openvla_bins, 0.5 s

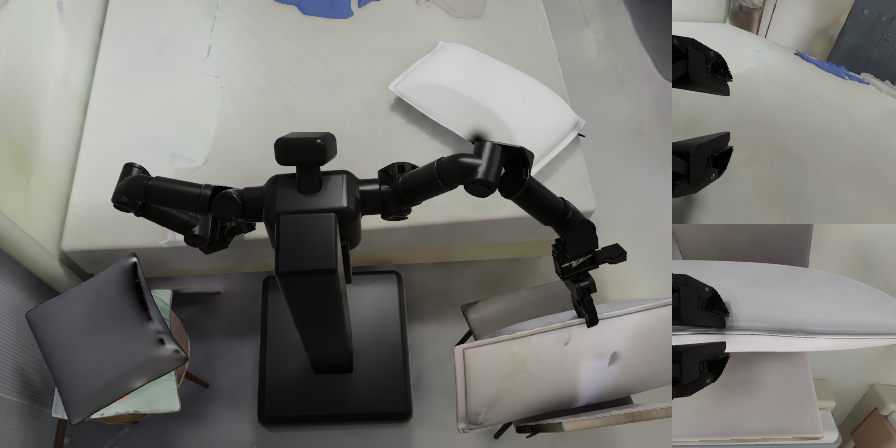R 686 260 1646, 36 79 49, 13 48 -87, 17. L -358 -77 2147, 14 -57 81, 42 77 48, 45. Camera 1953, -6 -45 -89

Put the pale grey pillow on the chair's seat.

121 107 173 104 134 127 1 128 128 128 128 128 128 141
